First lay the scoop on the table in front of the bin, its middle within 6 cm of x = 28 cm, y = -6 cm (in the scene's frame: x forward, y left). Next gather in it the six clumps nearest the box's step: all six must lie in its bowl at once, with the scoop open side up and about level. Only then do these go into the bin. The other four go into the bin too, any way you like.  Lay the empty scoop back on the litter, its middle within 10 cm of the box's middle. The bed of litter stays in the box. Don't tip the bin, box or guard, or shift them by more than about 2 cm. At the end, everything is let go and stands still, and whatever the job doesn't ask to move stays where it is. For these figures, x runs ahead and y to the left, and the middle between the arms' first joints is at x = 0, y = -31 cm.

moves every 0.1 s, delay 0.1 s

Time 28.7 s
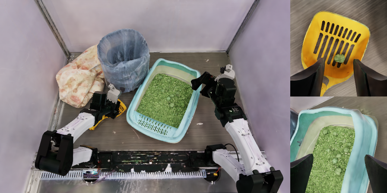C561 R568683372491537592589544491087 L455733361535573558586500449048

L517421516531501492500
L528400519536503489500
L547411512528508490500
L559423511521510491500
L574448506511513493500
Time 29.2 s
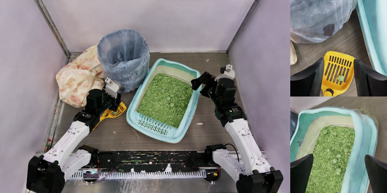C561 R568683372491537592589544491087 L467698367549538578581513443048

L582468503504514496500
L589491503498513498500
L593503504495512500500
L591520507492509501500
L590531509490506501500
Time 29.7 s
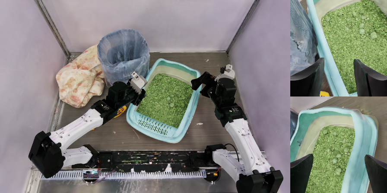C561 R568683372491537592589544491087 L503692367567537564564513424048

L584544512488502501500
L581552513487499501500
L574560514488497501500
L569565514488495501500
L549567508489495503500
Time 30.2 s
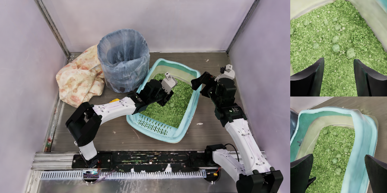C561 R568683372491537592589544491087 L534712372568549554559505419048

L532568503489494505500
L510558495490494507500
L499548492491495507500
L496533492493496506500
L495526492495496505500
